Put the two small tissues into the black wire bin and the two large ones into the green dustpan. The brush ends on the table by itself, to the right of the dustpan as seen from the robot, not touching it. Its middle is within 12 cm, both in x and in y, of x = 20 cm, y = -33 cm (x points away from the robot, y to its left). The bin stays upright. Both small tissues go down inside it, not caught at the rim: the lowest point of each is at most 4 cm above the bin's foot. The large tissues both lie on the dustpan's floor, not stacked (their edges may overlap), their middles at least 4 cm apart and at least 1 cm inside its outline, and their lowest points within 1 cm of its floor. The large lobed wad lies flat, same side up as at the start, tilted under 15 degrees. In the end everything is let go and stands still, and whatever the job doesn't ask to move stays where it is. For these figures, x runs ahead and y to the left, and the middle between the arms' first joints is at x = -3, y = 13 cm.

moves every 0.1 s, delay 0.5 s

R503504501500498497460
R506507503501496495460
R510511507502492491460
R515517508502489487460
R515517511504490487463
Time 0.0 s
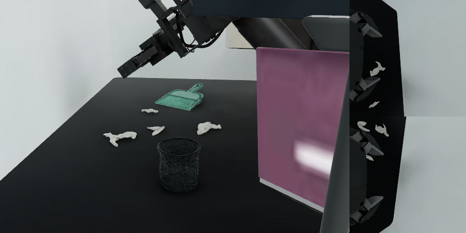C521 R477547560418557495494499600103e592542566 L469549451422559522525498597107e581543422

R516518512505490486476
R517520516506490485490e483465572
R518521518507488483500e480460569
R519521520508488483500e478460559
R516520517508489486500
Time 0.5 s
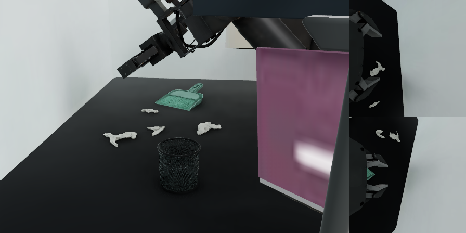C521 R484554560430569484478501598039e589538578 L469549451422559522525498597107e581543422

R517520510507488487500
R517520509508488486500e477468530
R517520510509488487500e474467528
R516520511509488488500
R517520509509488488500
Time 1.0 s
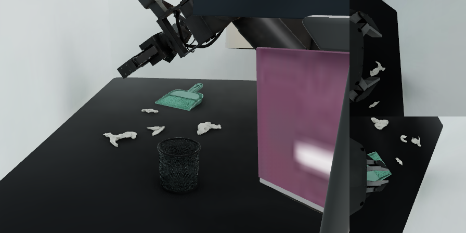C521 R494565566457588480457500590030e580522606 L469549451422559522525498597107e581543422

R517519509510488488500e469474514
R517519510511488489500e466474511
R515519511511488490500
R508510506506493494500
R507508506506494495500
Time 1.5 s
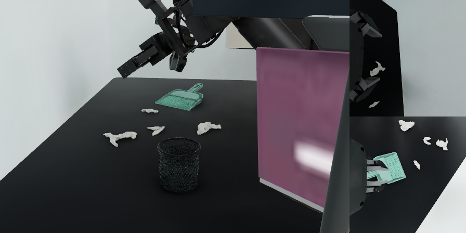C521 R503575569481597486440500580030e570510616 L469549451422559522525498597107e581543422

R509511507508492494500e476487500
R509511507508492494500
R503505505504496497500
R503504503503497498500
R504506503504496498500
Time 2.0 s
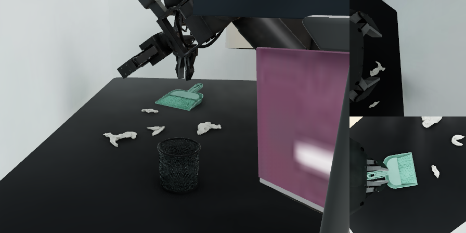C521 R510582572498600498427500569030e557502619 L469549451422559522525498597107e581543422

R504506502504496497500
R503505503504497498500
R503504503503497498500
R504504502503497498500
R503505503503497498500
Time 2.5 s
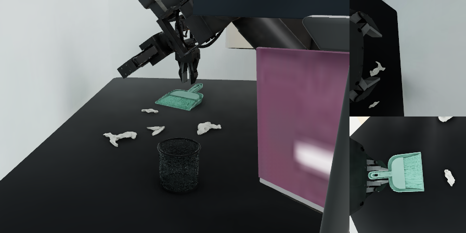C521 R514587575505600507421500561030e550499619 L469549451422559522525498597107e581543422

R501503502502498499500
hold
Re495495500
Re496495500
hold
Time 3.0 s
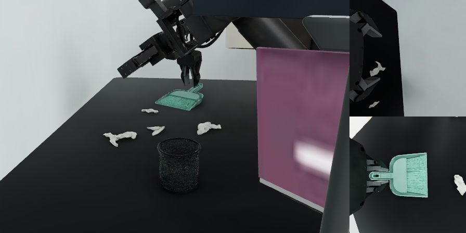C521 R516589576509599513418500557030e545498618 L469549451422559522525498597107e581543422

hold
hold
hold
hold
hold
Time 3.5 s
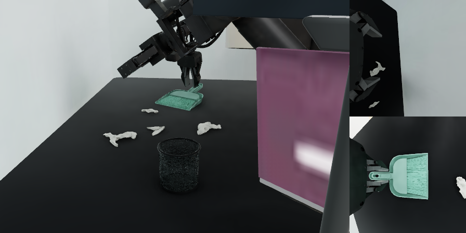C521 R516589576509599514417500556030e543497617 L469549451422559522525498597107e581543422

hold
R500503500
R500506500
R501506499
R502506498e492494499
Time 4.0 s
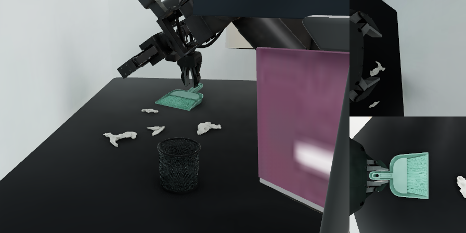C521 R516589576509599514417500556030e543497617 L469549451422559522525498597107e581543422

R501507498e490492499
R499504502
R499504500
R500505499
R500505498
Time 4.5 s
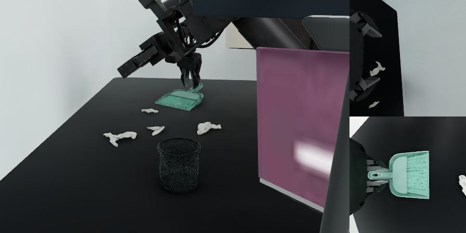C521 R517592576509599514418500557030e543497617 L469549451422559522525498597107e581543422

R501505498e491494498
R501505498e490493498
R499503501
R500500500
hold
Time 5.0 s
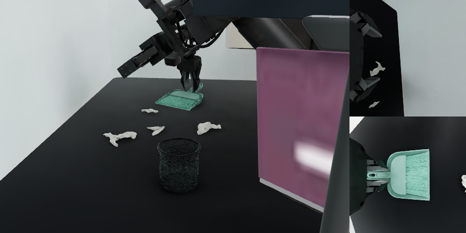C521 R516594576509599514418500557030e540495617 L469549451422559522525498597107e581543422

hold
hold
hold
R500500500500500500471
R500500500500500500471
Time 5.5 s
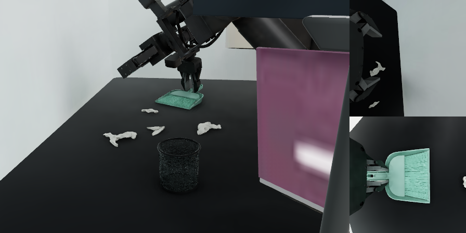C521 R516595576509599514417500556030e539493617 L469549451422559522525498597107e581543422

R500501500500500500482
R500501500500500500482
R500501500500500500482
hold
hold
hold
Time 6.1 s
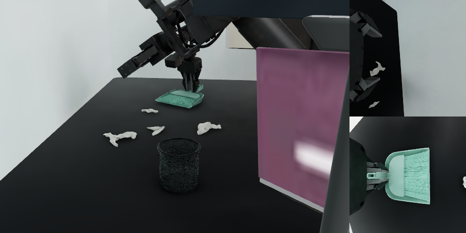C521 R516595576509599514417500556019e539493617 L469549451422559522525498597107e581543422

hold
R500486500
R500472500
R494466516498505502490
R492469533497511503490
R493483540498513503490
R493497535498512503490
R496503534497512502490
R498502522499508501490
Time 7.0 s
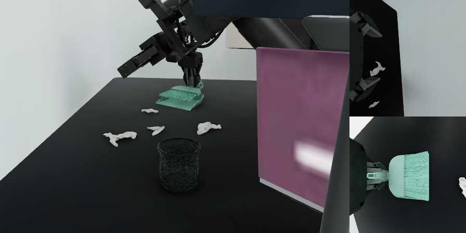C521 R517587578510599512419501558019e543489619 L469549451422559522525498597107e581543422

R499503522499508501490
R497505528498510502490
R498506539499512502490
R499504522499507501490
R499506521499507501490
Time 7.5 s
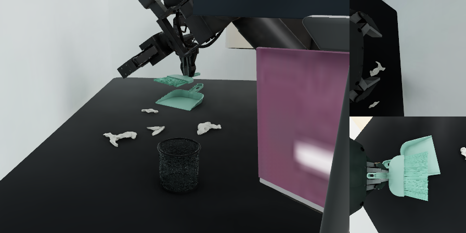C521 R514584595508599508432500574019e557481625 L469549451422559522525498597107e581543422

R497511526498510502490
R499512533499511502490
R500508522499507501490
R501511512500504501490
R500514507499503501490
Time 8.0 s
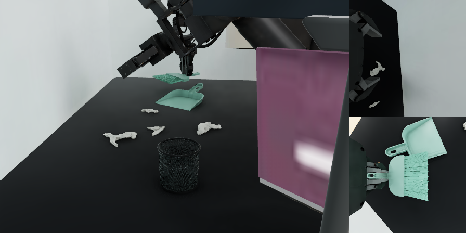C521 R512586607505600503444500583019e563479626 L469549451422559522525498597107e581543422

R502515505
R501512504
R501510502500501499490
R500508501
R500507501500501500490
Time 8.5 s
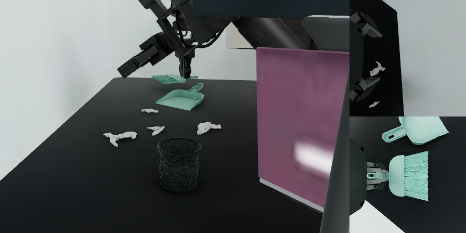C521 R512592618501600501454500589019e564479626 L469549451422559522525498597107e581543422

R500507501
R501507501499501500490
R500506501
R501504501
hold
